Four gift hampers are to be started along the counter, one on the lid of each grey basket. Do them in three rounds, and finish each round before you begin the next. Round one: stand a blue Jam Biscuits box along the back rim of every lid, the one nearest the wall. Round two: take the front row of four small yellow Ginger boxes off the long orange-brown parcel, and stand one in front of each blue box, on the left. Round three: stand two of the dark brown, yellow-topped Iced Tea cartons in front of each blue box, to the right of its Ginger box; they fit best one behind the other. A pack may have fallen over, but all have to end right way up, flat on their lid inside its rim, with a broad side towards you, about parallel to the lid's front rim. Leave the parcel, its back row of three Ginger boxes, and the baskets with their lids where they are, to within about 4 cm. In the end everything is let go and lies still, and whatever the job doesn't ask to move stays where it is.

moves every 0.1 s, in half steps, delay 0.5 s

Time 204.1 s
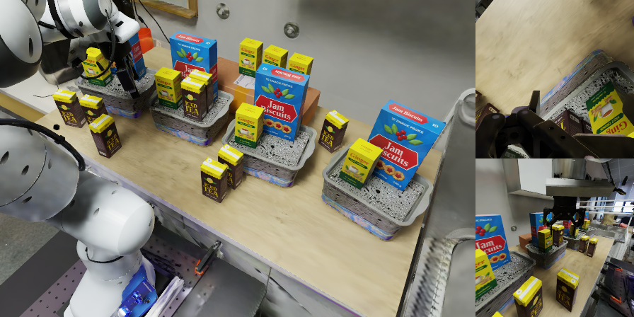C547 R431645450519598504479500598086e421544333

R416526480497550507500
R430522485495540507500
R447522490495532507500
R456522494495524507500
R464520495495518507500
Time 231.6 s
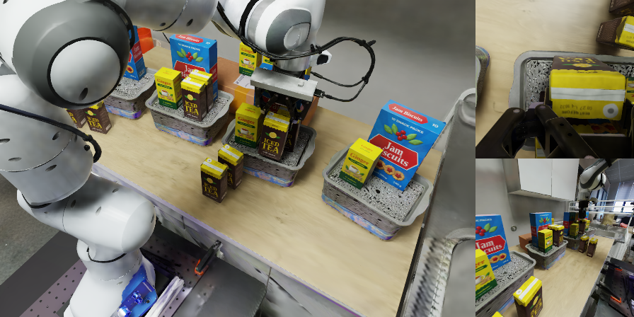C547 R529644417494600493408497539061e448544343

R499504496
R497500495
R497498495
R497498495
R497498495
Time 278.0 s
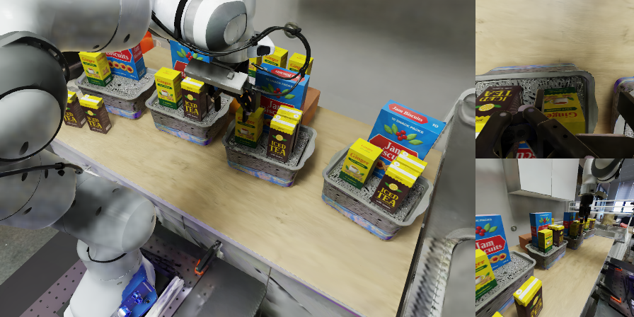C547 R498640420500600499413501549078e435544322

R395512537511498504500
R393512539511498504500
R393512539512498502500
R393512537511498504500
R394514535509498504500
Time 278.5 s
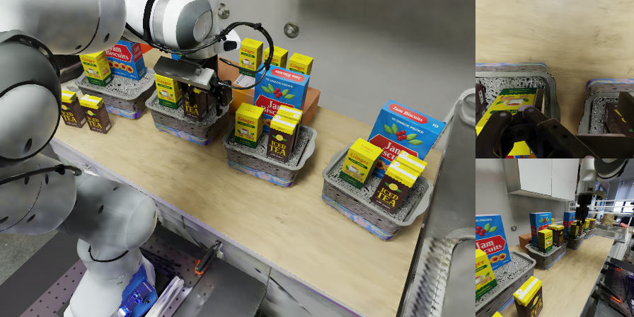C547 R481642427503600501411502546078e433545319

R396514535509498504500
R398514536509498504500
R397516537509498504500
R397518539507498503500
R399518540507498505500
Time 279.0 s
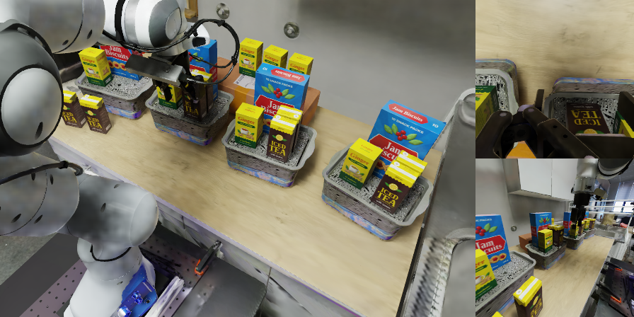C547 R464643434504600504410502543078e432545319

R398518542507498505500
R398516544505498505500
R398514546505498505500
R397512548505498505500
R395514547505498505500
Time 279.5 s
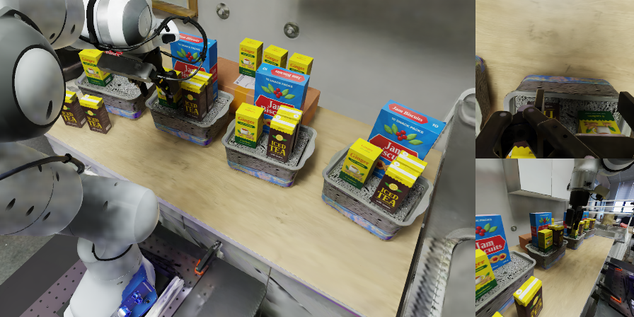C547 R447645441506599508408502540078e432545320

R397514548505498507500
R397514548505498507500
R397514548503498507500
R400514546503498505500
R397516548503498505500
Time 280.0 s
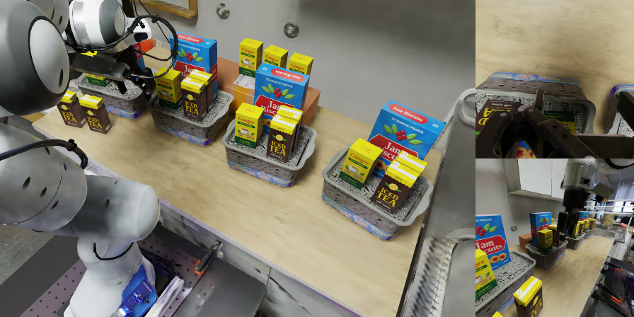C547 R431647447507599512407502537078e431544326

R399518548504498503500
R403520549504498501500
R408526548504498501500
R414530545504498501500
R425530541
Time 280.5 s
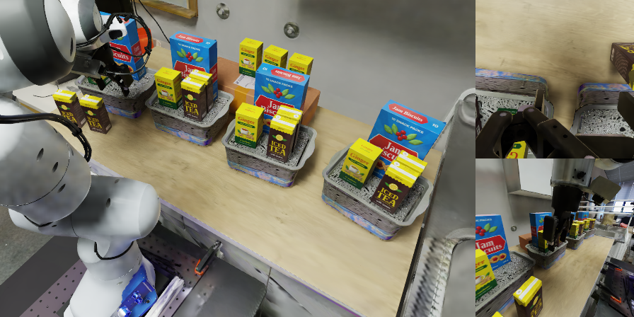C547 R413649454506599514406501534078e430543334

R436528537504498501500
R454520528
R467522522
R477524516
R481526513
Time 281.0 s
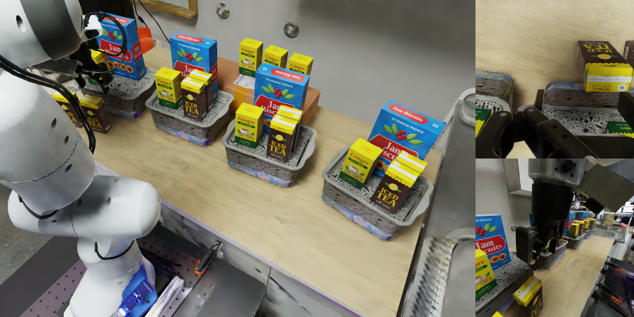C547 R397652461506598516405501531078e429543344

R482526511
R482524509
R482522509
R482520509
R482520509
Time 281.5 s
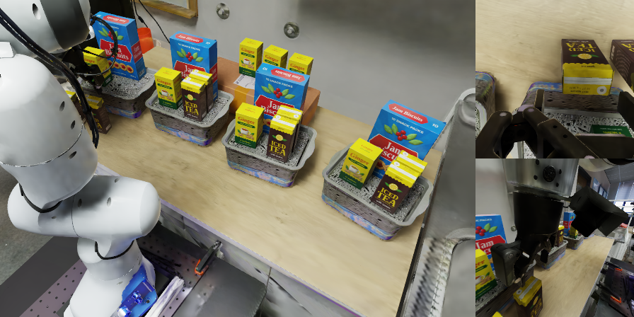C547 R391656464506598517405501530078e429544352

R484514507
R487510506
R491506504
R491502504
R491502504
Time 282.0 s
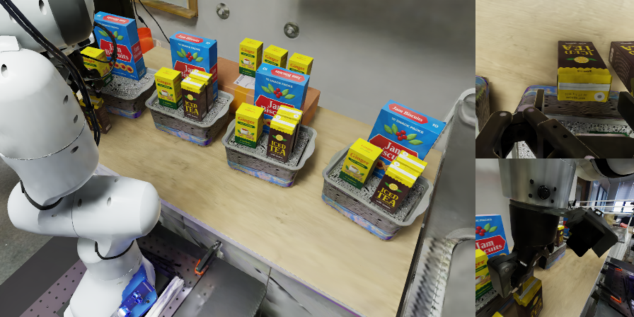C547 R389660465506598517405501530078e429544355

R493502503
R497502504
hold
R504500503
hold
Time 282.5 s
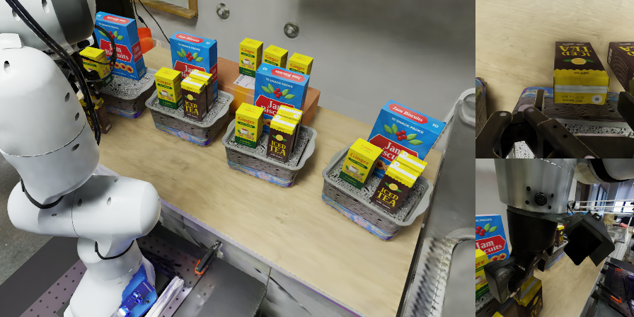C547 R388661465506598518405501530078e428545356

hold
hold
hold
R500518498
R500536498
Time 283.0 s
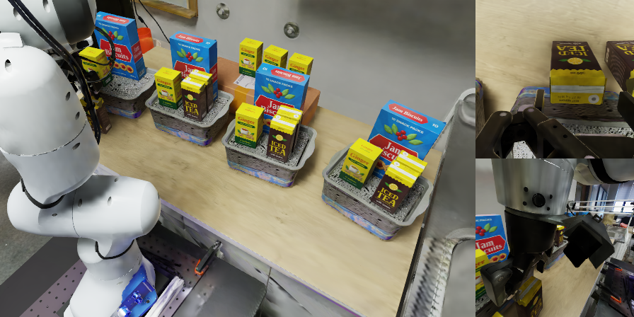C547 R387661466506598518405500531078e428545357

R500554498
R501566496
R501562494
R501552494
R501532494
R503516493
R503506493500498500460
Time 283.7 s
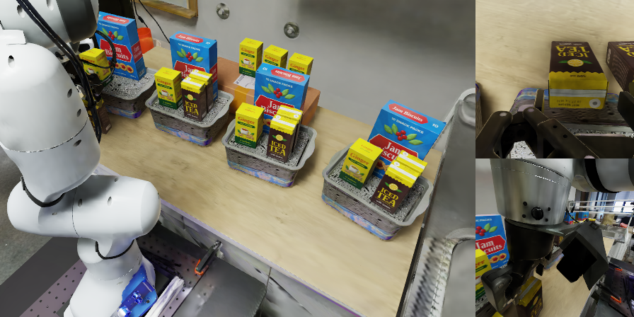C547 R387665467506598518405500530078e429546360

R503500493502498500460
R503500493502498500460
R503500493500500500460
R503500493500500500460
R503500493500500500460
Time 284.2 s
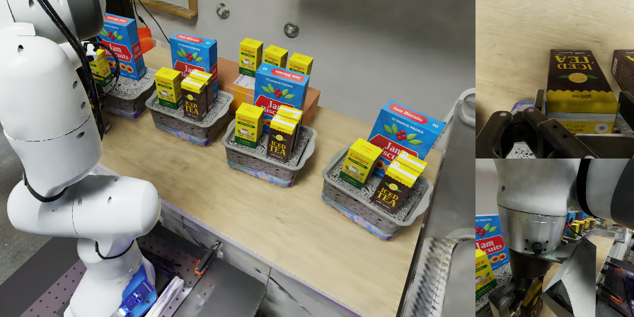C547 R387673467506598518405500530076e429547365

R504500491500500500460
R503500493
R503500493
R503500493
R503500493
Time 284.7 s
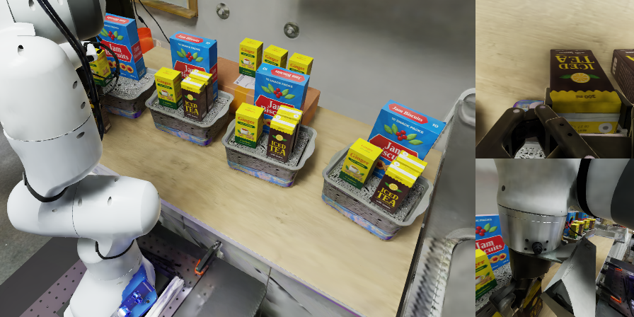C547 R387673467505598518405500530062e429547365

R503488493
R503476494
R505452495
R506426499
R511386504496502501490
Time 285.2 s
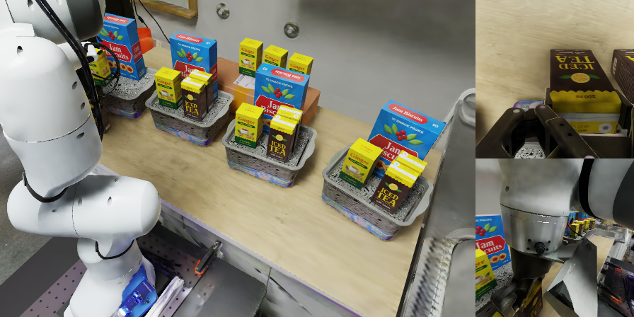C547 R387673467505598519405499530062e429547364

R516354511496504501490
R526334525495504503490
R532328537495504503490
R539356552497504504490
R541388565
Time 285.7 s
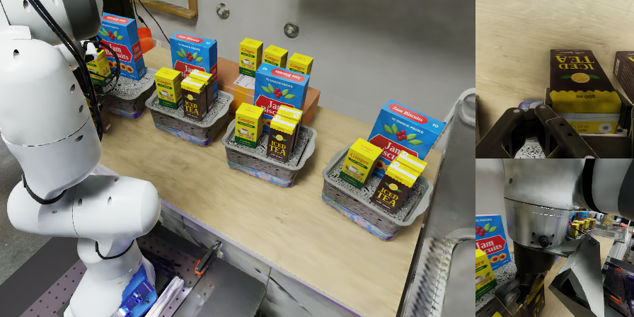C547 R388670465506598517405500530061e429546361

R542428581499502504490
R541458593
R540474601499502504490
R539490607
R535498604500500500490
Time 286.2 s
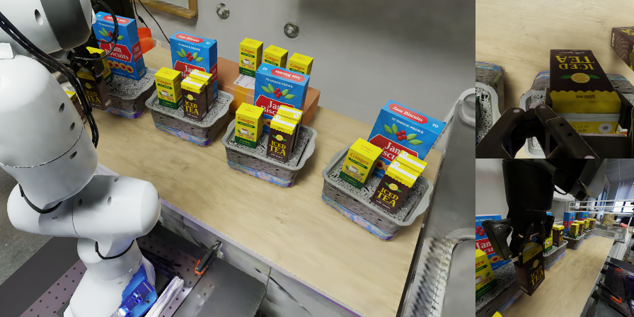C547 R394646468507599515406502534061e429544352

R530500597
R524500588
R518494575502498498490
R516494566
R515492558
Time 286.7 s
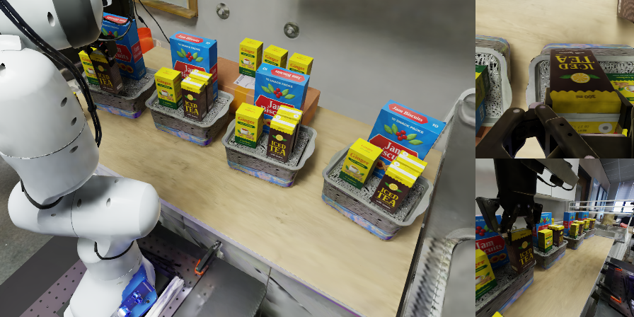C547 R403640480506599516407500536061e431545357

R514492554
R513494549
R513494549
R513494547
R513494549
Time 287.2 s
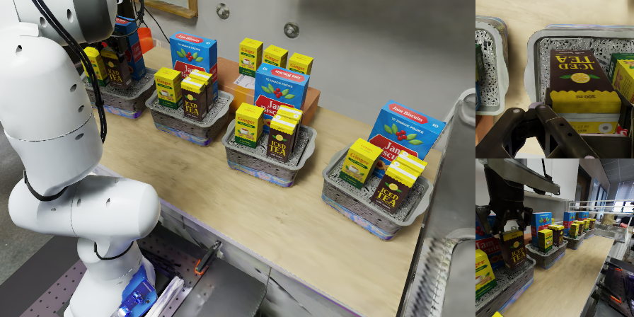C547 R406643489507598516407500536061e432547367

R512492545
R511488541
R509486536
R508484534
R508484532
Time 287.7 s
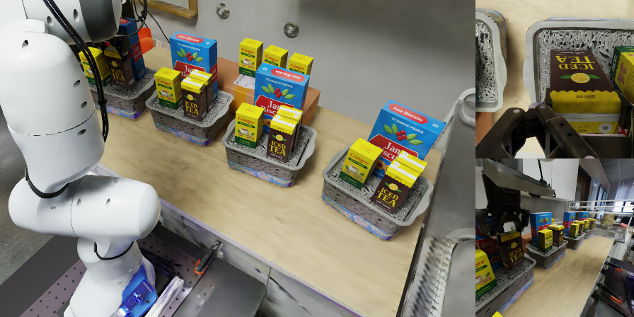C547 R408645493507599516407501537061e433549370

R509484530
R507488526
R503492517
R499498508
hold
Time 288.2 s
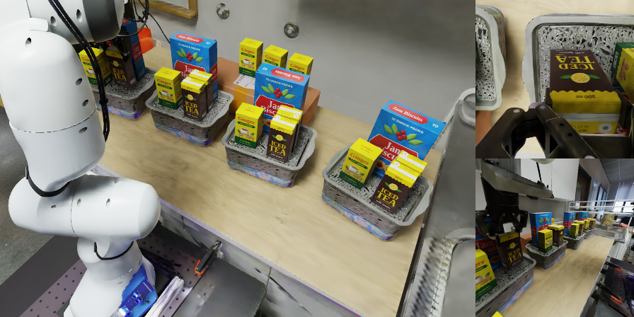C547 R408645494507599516407501537061e433549372

R497500495
R499500494
R501498494
R503498496
R503498496
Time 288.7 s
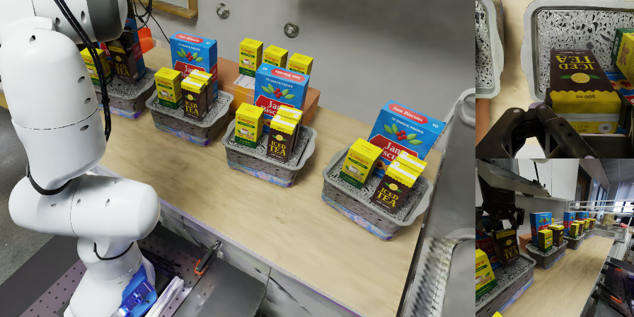C547 R409643499507598518407500536061e433550374

hold
hold
hold
hold
hold
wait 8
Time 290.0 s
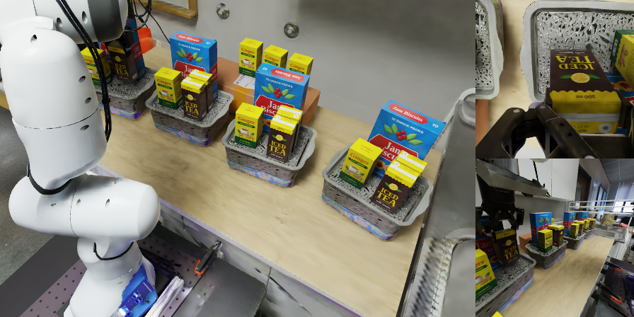C547 R409643498507598517407500535061e434550374

R502506509501502504490
R505510517499502506490
R505510519499502506490
R499518518499500506490
R493524517501500506490
R491528517501498506490
R491524517501498506490
R491526517501498506490
R491526517503498507490
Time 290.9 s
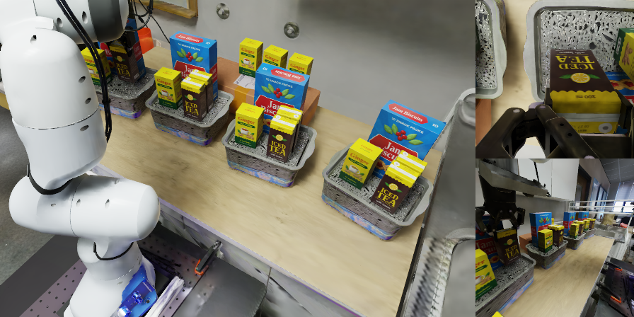C547 R411643498507598517407500536061e434550374

R491528517503498507490
R493528517503500505490
R493522517
R493516517
R495512517
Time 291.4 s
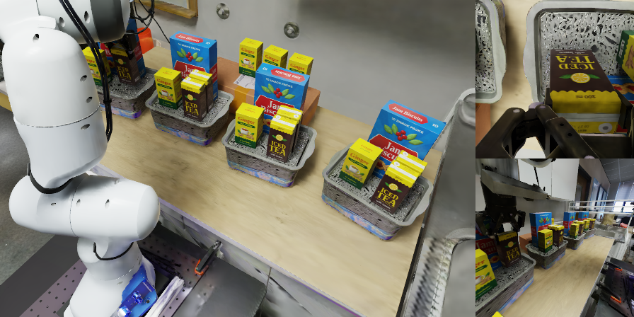C547 R411646498507599516407500536061e434551375

R495510517
R495510517
R495510513
R496508509
R497504506
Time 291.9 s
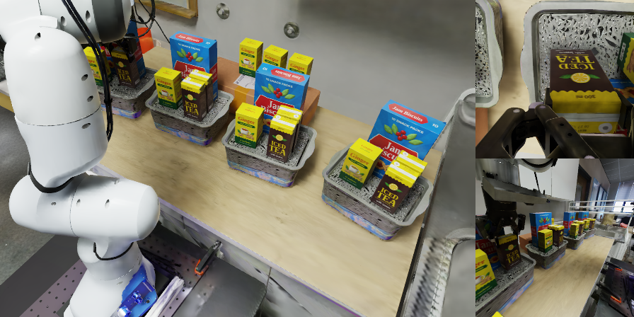C547 R410649498506599515407500536061e434551376

R495500503
R496500501
R496500501
R496500501
R496500501
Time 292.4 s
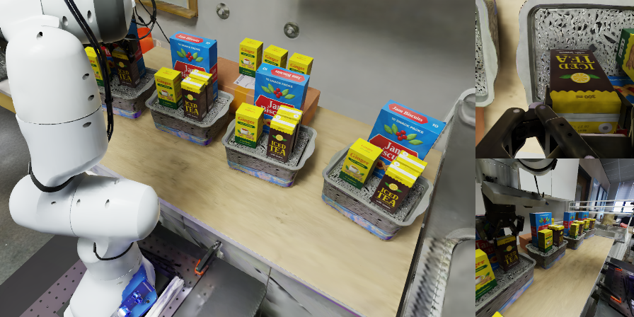C547 R410650500505598517407498536061e434552377

R496500501
R496500501
hold
hold
hold
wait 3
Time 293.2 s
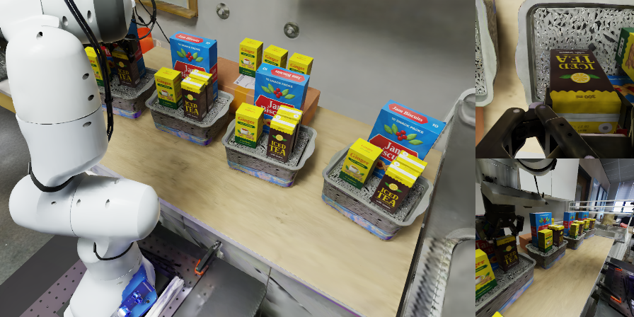C547 R410650501505598517407498536061e434552377

R500500498500498500524
R500500498500498500524
R500500498500498500524
R500500498498498500517
R503502496498498500507
R503504496
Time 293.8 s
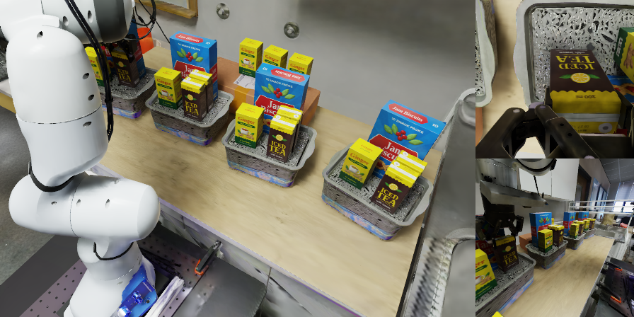C547 R409650501504598517407498536061e434552377

R503504494
R503504494
R503504494
R503504496
R503502496
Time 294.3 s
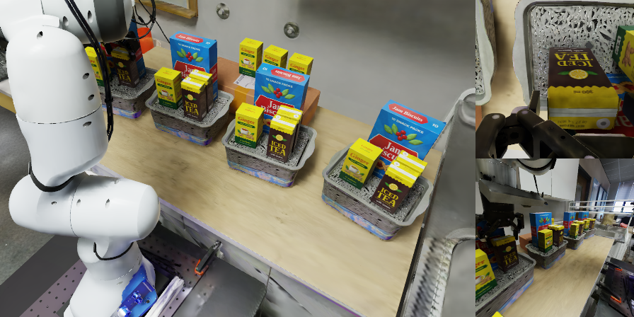C547 R409649501504598518407497536085e434552377

hold
R502488498
R502476500
R495452495
R490430490498500500500
R468426474494500501500
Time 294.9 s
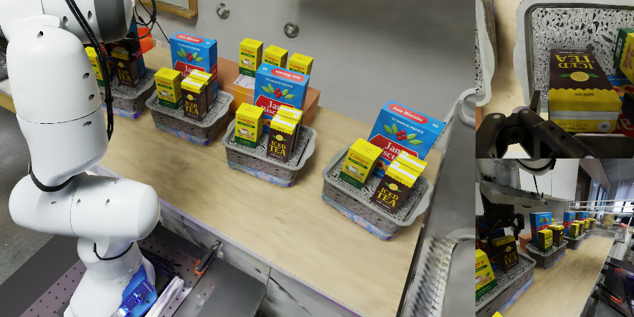C547 R409650501504599517407498536085e434552377

R449430460489498502500
R428456450485498503500
R418480448483496503500
R416498449483496503500
R418514452483498503500
R419522456483498503500
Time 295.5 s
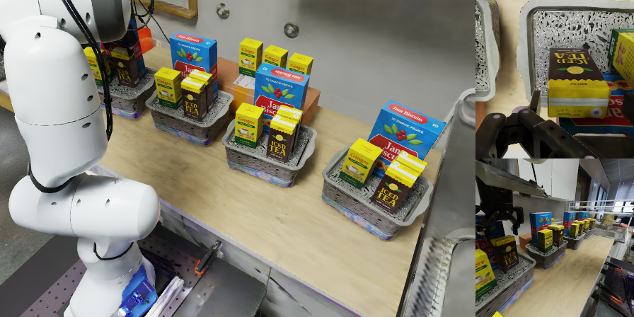C547 R408643499504599514407498536085e434551376

R420528460483500505500
R419534464483500505500
R419538466483500505500
R421538467483502505500
R421544467485502505500
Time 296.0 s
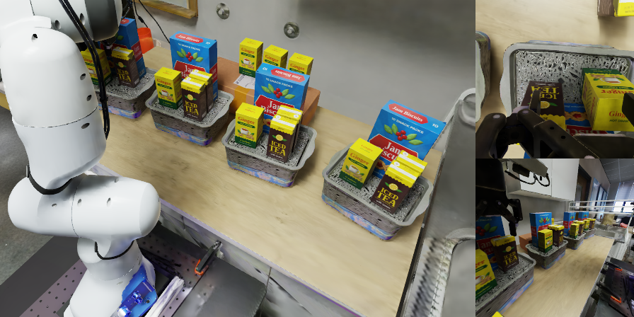C547 R393640488501600503405500531085e431551375

R426544470485502503500
R433542475487502504500
R445534481489502502500
R458530488492504500500
R469528494494504501500
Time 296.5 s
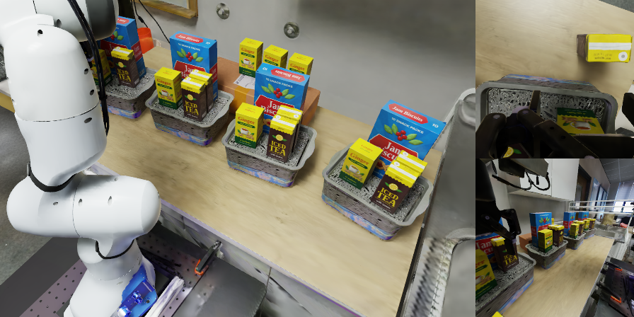C547 R379647480497600491404500527085e428553378

R476526497496506499500
R480522500498506500500
R481518503498506500500
R481516503
R481514505500506500500
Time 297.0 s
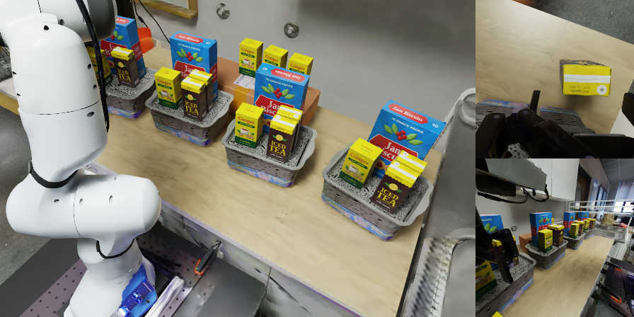C547 R369655474495599484403500524085e426556383

R484514507502506500500
R486516510502506500500
R488512510504506501500
R488508512504506501500
R488504512504506501500
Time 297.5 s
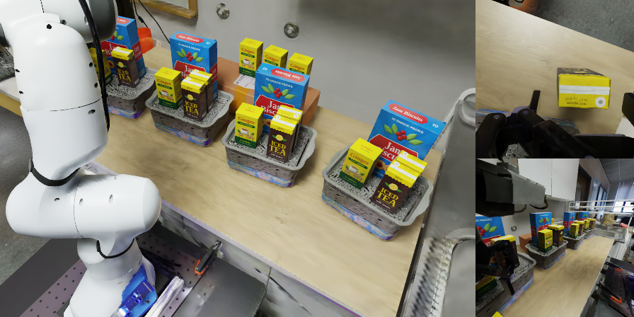C547 R367659472496598480403500524085e426557385

R490502510504506499500
R490500510504506499500
R490500510504506499500
R490500510504506499500
R494500509
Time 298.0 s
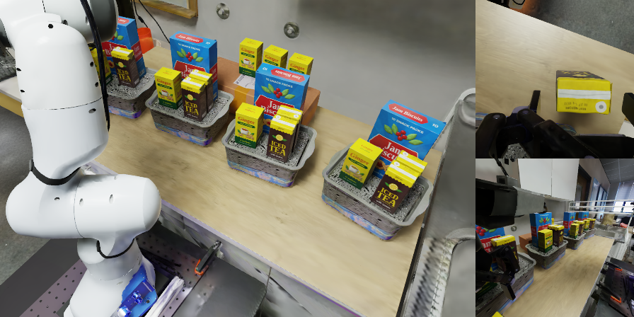C547 R366662472495598479403500524085e425558386

R499502506
R503502505
R504502503
R506500503
R504500503
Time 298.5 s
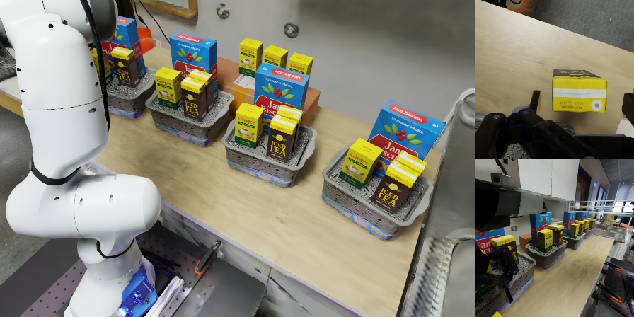C547 R365661472495598481403500526085e425558386

hold
hold
hold
hold
R500518498
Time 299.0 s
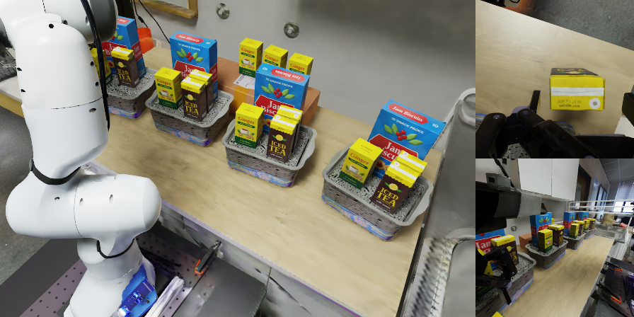C547 R365662473495598481404500527085e425559386

R500534500
R500552500
R500564498
R503560496
R505550495
R505530493
R507514493
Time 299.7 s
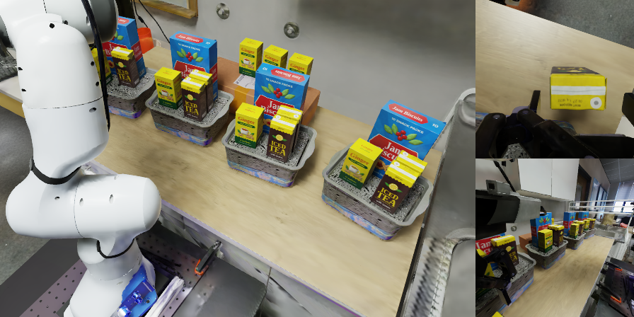C547 R365664474495598481404500527085e425559387

R507504493502500500460
R509500494502500498460
R509500494502500498460
R509500494502500498460
R507500493502500500460
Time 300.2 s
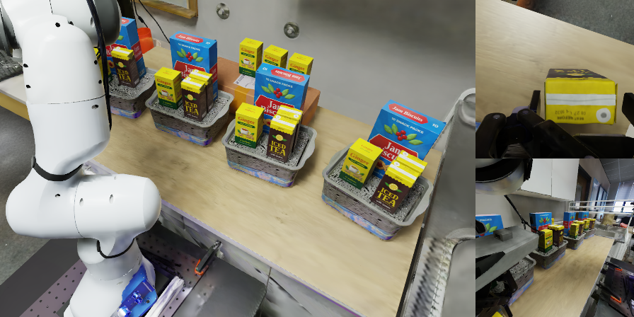C547 R364673474495598481404500526085e425562391

R507500493500500500460
R507500493500500500460
R507500495498500500460
R507500495
R503500494
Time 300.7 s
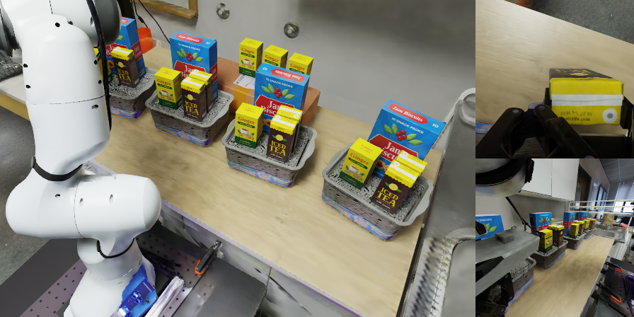C547 R364673474495598481404500526062e425562391

R501500494
R499500494
R501488494
R501476494
R509452494
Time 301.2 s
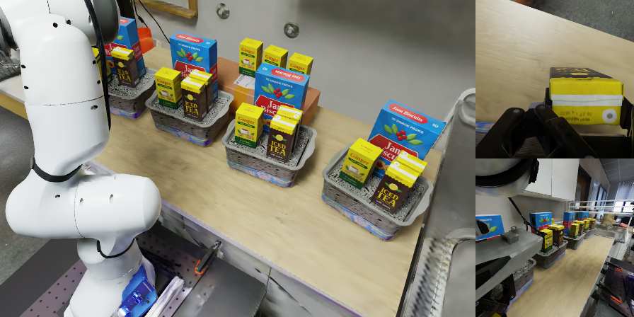C547 R365673474495598483404500527062e425561390

R515428497498500502490
R533394498497502504490
R549370499499504504490
R569358503499506506490
R580358507499508506490
R589368515499508506490
R594380522499508504490
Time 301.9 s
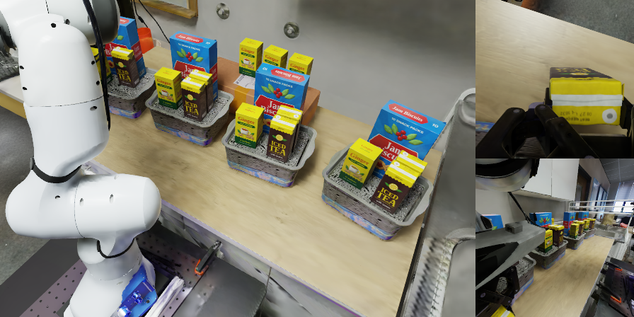C547 R368670472497598480404502527061e425560388

R587410537501506504490
R578434549501504504490
R567454555503502505490
R540470546
R529482550
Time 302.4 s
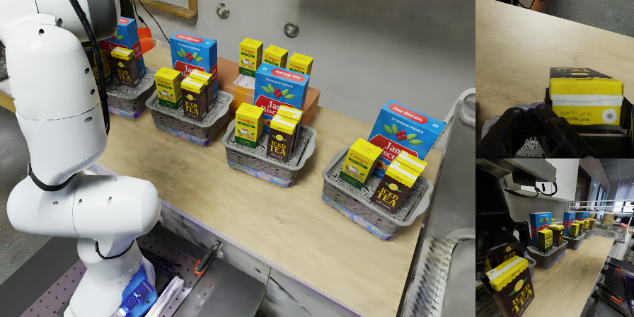C547 R383649471496598479405503532061e429553378

R521490553503500505490
R520494557
R520496557
R516498556
R512500553
